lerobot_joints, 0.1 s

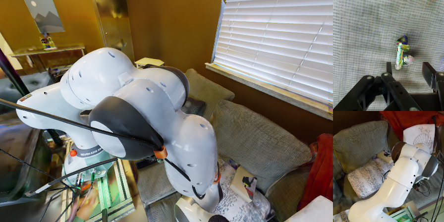R joints -58 62 1 -111 18 173 4, 280 -453 -270, 6 2 -100, 98 18 6, 50. Camera 98 -479 517, 38 71 -59, 88 -47 -1
{"j1.pos": -58.4, "j2.pos": 61.8, "j3.pos": 1.3, "j4.pos": -111.1, "j5.pos": 17.7, "j6.pos": 173.2, "j7.pos": 4.1, "grip.pos": 57}

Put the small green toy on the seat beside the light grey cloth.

{"j1.pos": -58.4, "j2.pos": 70.4, "j3.pos": 1.2, "j4.pos": -102.8, "j5.pos": 17.4, "j6.pos": 173.8, "j7.pos": 4.0, "grip.pos": 57}
